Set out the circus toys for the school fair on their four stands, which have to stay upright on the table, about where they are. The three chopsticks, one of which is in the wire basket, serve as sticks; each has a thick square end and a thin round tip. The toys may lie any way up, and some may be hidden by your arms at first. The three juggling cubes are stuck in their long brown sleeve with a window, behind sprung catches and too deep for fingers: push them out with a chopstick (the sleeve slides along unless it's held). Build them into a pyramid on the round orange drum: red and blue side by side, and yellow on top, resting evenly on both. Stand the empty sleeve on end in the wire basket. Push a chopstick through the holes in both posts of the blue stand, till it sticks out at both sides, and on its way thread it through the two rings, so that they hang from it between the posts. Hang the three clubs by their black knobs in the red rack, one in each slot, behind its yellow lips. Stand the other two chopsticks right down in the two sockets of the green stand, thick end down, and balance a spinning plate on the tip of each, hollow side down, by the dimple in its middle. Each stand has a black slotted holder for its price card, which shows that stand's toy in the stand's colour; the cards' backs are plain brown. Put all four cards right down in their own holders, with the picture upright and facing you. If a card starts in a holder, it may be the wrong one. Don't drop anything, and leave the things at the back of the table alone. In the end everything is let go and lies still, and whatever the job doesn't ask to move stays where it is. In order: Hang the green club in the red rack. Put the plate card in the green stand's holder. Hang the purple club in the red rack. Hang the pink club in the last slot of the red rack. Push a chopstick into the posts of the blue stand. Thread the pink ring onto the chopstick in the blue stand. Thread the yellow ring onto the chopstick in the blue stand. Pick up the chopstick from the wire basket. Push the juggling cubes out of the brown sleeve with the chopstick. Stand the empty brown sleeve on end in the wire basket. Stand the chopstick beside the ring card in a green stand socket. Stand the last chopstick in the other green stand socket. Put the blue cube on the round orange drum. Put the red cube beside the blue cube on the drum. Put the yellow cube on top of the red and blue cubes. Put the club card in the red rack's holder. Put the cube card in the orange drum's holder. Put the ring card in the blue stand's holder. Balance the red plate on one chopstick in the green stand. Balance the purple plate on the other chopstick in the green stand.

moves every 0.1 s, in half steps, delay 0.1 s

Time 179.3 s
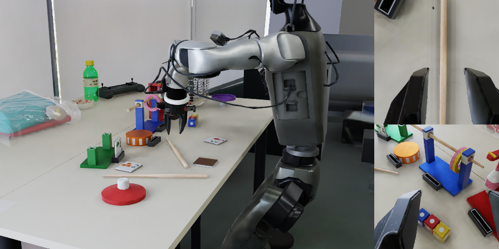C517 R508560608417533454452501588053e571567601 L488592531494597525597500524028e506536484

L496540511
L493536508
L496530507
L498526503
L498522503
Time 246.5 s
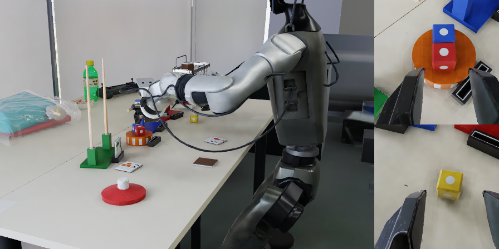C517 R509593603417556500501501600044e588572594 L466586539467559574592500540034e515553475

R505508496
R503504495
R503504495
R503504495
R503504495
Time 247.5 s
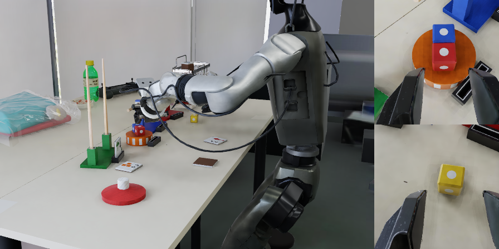C517 R509594603418557502503501600044e587573593 L466586539467559574592500540034e515553475

R498510496501514498500
R494518494499526497500
R484522495500524500500
R477520503503514499500
R479518504503508499500
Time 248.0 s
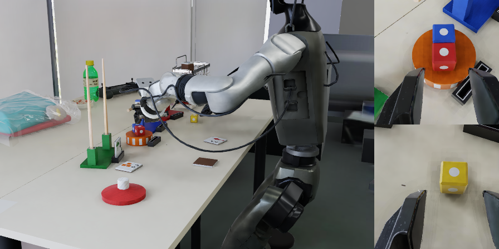C517 R508598602420558512516501599044e585577588 L466586539467559574592500540034e515553475

R480514502
R481510501
R481508501
R481508501
R487504499
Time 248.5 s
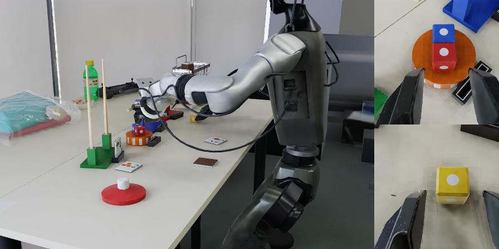C517 R505601603421559515519500598044e582578588 L466586539467559574592500540034e515553475

R487504499
R483504497
R486502496
R490498497
R493496496
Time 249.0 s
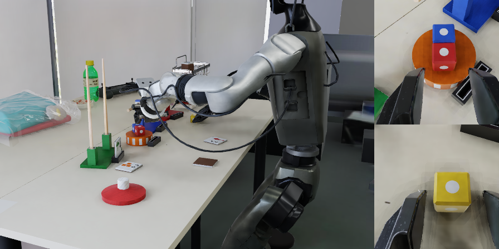C517 R503603603421559516519500598044e580578588 L466586539467559574592500540034e515553475

R493496496
R493496496
R493494496
R495496497
hold
hold
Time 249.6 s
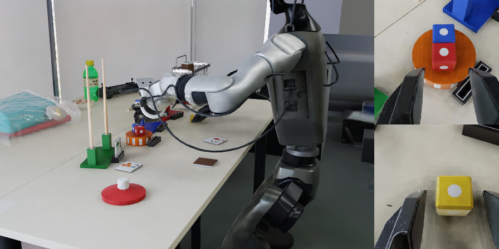C517 R502602603420559515519500598044e580578588 L466586539467559574592500540034e515553475

hold
R500500500500500500471
R500500500500500500471
R500500500500500500485
R500500500500500500492
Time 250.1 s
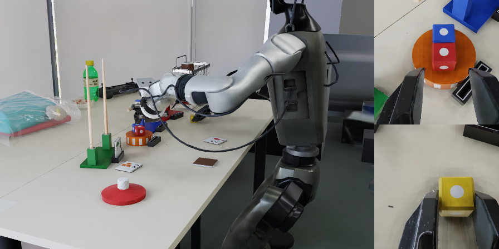C517 R502602603420559515518500598024e579578588 L466586539467559574592500540034e515552474

R500500500500500500492
R500500500500500500492
R501474498497498501490 L504488477
R499448497496496502490 L508476454
R489436480491486504490 L512464440
R479442465486480504490 L515456442
R478456459486478501490 L513458450
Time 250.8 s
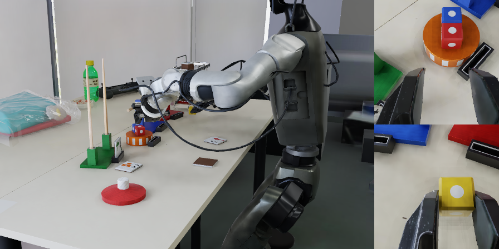C517 R500594601418557509514503599024e576577589 L468583529467560572591501541034e518548469

R472470449486478501490 L507470476
R465478440488478500490 L502482497
R461484436489480498490 L501494503
R460492430492480498490
R459496432495480497490
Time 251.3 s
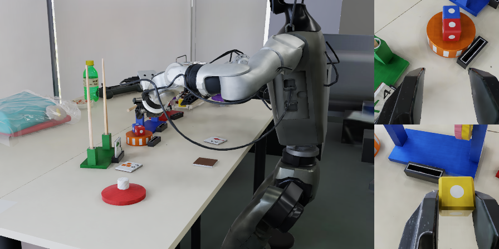C517 R491586589417555492497511599024e565575590 L469579525467559574592500540034e522544465

R458498434495480497490
R457500435498482496490
R455500434499484497490
R454500436501484498490e457480491
R453500438503484499490e457478491
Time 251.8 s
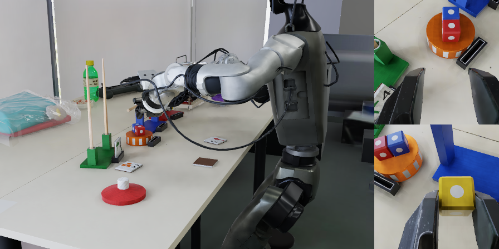C517 R481585574419555478483514598024e555572587 L469578525467559574592500540034e522544465

R453500433503484499490
R454500432503484499490
R454498436507484500490
R458498445507486500490
R464496451507488500490
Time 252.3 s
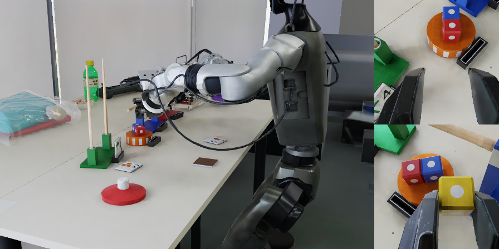C517 R470584560423556470472511595024e545567583 L469579525467559574592500540034e522544465

R471496462507490500490
R478496474504494500490
R483496478506494501490
R483492481508494502490
R483490481508492502490
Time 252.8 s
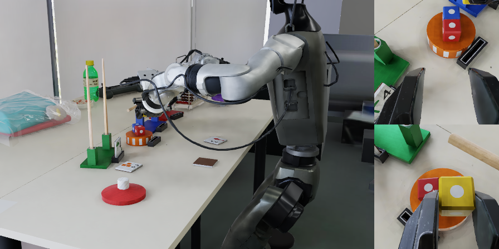C517 R465584554425558469466507594024e539563579 L469579525467559574592500540034e522544465

R485490482505492503490
R487492483505494503490
R487490483507494504490
R487488486508496502490
R489488487505496503490
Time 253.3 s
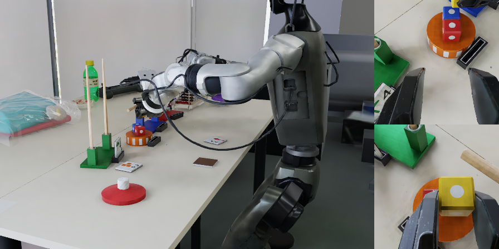C517 R463584551426559468462502592024e536560578 L469579525467559574592500540034e522544465

R492492493
R496492495
R495490497
R495488497
R497488498
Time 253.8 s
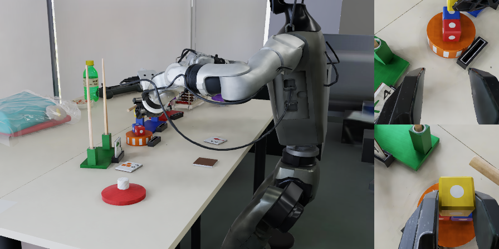C517 R462584549426560468460501592024e535559577 L469579525467559574592500540034e522544465

R498492496
R498494499
R498496499
hold
hold
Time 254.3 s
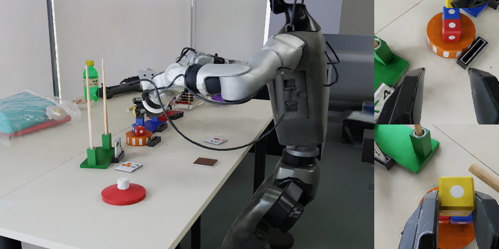C517 R462583549426559468460500592024e535559577 L469579525467559574592500540034e522544465

hold
R500510500
R500518500
R500522500
R503526499500500500490
R503524499
R503524499
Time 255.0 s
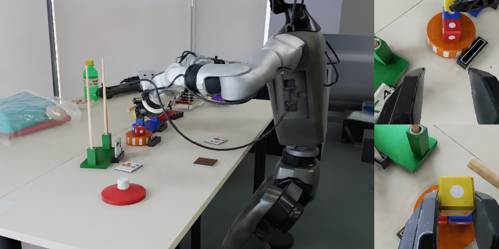C517 R461585549425558468460499592024e536560577 L469579525467559574592500540034e522544465

R503522499
R503520499
R503522499
R502518501
R503512499
